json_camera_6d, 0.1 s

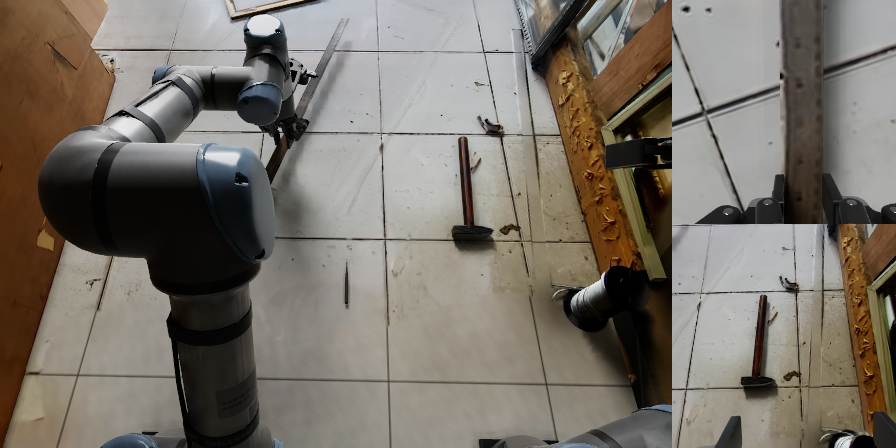R 390 -80 556, 2 -3 100, 100 1 -2, 88. L -126 -200 1054, 1 47 88, 94 29 -16, 29. Camera 892, -1 -47 -89
{"right": {"position": [0.390, -0.080, 0.556], "rotation": [0.005, -1.000, -0.029, 1.000, 0.006, -0.021], "gripper": 0.088}, "left": {"position": [-0.126, -0.200, 1.054], "rotation": [0.333, -0.834, 0.439, 0.943, 0.292, -0.160], "gripper": 0.029}}

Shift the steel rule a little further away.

{"right": {"position": [0.390, -0.080, 0.556], "rotation": [0.005, -1.000, -0.029, 1.000, 0.006, -0.021], "gripper": 0.088}, "left": {"position": [-0.147, -0.210, 1.061], "rotation": [0.176, -0.870, 0.460, 0.984, 0.153, -0.088], "gripper": 0.000}}
